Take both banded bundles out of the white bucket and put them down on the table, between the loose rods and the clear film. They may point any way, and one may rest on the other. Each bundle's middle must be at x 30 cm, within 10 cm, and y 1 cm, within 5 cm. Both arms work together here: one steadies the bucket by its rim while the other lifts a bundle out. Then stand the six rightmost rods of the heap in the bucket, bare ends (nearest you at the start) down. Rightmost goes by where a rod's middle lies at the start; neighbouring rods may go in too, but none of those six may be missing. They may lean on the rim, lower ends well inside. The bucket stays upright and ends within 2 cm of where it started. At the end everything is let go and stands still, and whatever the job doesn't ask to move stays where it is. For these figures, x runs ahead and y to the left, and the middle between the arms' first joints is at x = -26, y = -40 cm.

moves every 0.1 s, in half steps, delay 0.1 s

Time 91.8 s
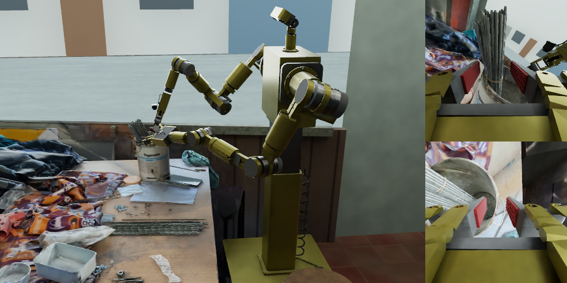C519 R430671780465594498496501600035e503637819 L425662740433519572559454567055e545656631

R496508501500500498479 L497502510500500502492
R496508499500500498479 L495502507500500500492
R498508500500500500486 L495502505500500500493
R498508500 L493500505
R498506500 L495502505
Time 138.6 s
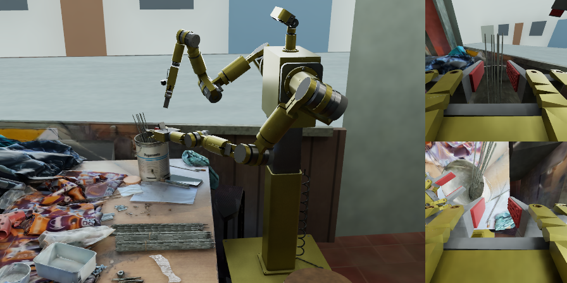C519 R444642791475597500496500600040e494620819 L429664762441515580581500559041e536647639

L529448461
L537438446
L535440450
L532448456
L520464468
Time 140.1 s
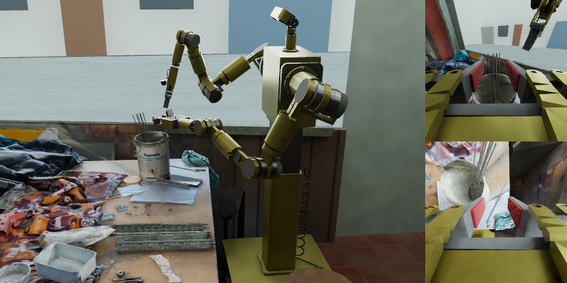C519 R444642791475597500496500600040e494620819 L439645748441514580581500559041e543655625

hold
hold
hold
hold
hold
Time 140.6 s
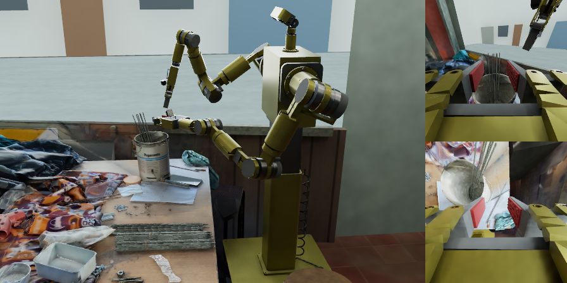C519 R444642791475597500496500600040e494620819 L439645748441514580581500559041e543655625

done
